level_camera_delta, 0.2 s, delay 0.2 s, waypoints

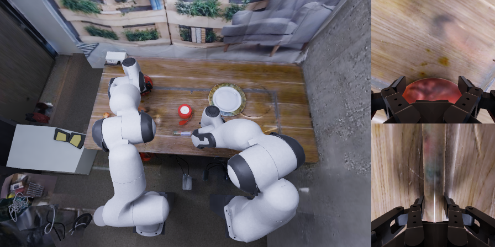R 122 1132 356, 0 100 -1, 1 -1 -100, 31. L -291 1105 622, 0 100 0, -92 0 -40, 85. Camera 1163, 0 94 35, 100 1 0

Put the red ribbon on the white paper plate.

R499500500500499500525 L500492500500501500500
